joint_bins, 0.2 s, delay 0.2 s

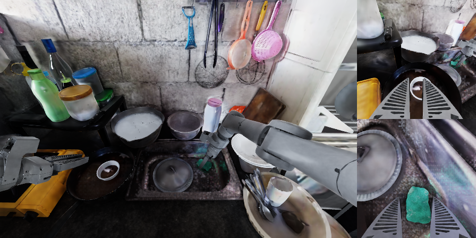R joints 10 -10 -67 -23 10 -33 57, 608 -130 -99, 5 29 -95, 83 -54 -12, 76. L joints 101 42 -57 -129 -46 46 -40, 418 400 177, 72 -38 -59, -42 -91 7, 31. Base. Camera 50 26 625, 81 -1 -58, -1 -100 0

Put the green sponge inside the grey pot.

130 128 118 130 139 131 126 166 128 128 128 128 128 128 128 72 128 128 128
